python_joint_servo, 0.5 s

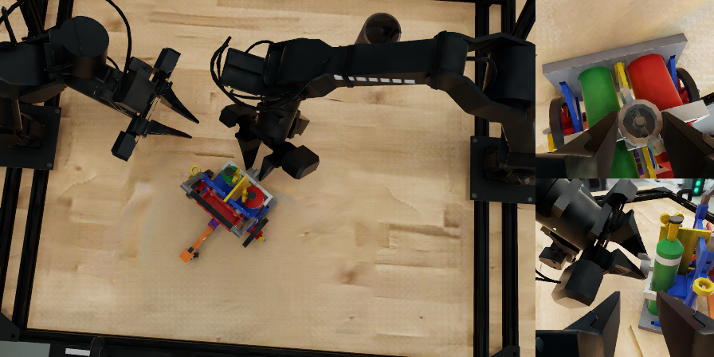R joints 18 70 22 21 34 16, -4 -121 145, 32 87 -38, 94 -35 0, 24. L joints -8 126 93 -44 -46 129, 51 -9 74, 69 -25 -68, 57 77 29, 28. Camera 148 21 756, -12 -1 -99, -7 100 0
right.servo_j([0.306, 1.216, 0.378, 0.368, 0.593, 0.287])
right.gripper.move(0.024)
left.servo_j([-0.138, 2.206, 1.615, -0.767, -0.800, 2.255])
left.gripper.move(0.028)

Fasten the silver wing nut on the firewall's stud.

left.servo_j([-0.082, 1.996, 1.268, -0.311, -0.611, 2.241])
left.gripper.move(0.000)
